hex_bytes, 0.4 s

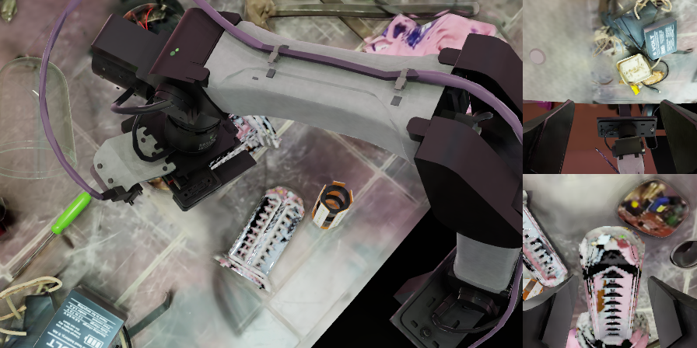R -67 684 212, -20 97 -17, -61 2 79, 73. L -277 454 -105, -31 90 32, 72 0 70, 87. Camera 764, 0 96 26, 100 0 0

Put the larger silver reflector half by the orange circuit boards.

A9172D8B07AC7FC9A9A2A800800800800800800000
